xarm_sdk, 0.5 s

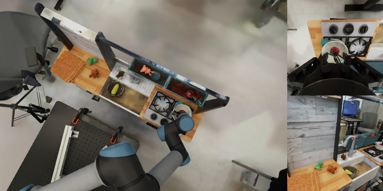R 733 -322 297, 19 0 -98, -1 100 0, 55. Camera 595 -127 1615, 10 6 -99, 48 -88 0
arm.set_servo_cartesian([732.7, -321.8, 297.3, -179.8, 10.7, -179.2])
arm.set_gripper_position(546)

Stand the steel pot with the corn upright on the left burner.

arm.set_servo_cartesian([703.5, -319.0, 326.1, -179.8, 10.9, -179.1])
